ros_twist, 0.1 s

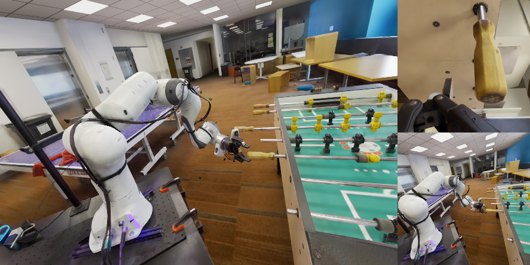R 589 23 71, 19 -98 -3, -4 -3 100, 84. Camera 139 -528 562, 32 85 -42, 88 -42 -19

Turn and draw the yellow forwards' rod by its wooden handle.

twist: {linear: {x: 0.014, y: -0.056, z: -0.002}, angular: {x: 0.00, y: 0.00, z: 0.00}}
gripper: {position: 0.084}
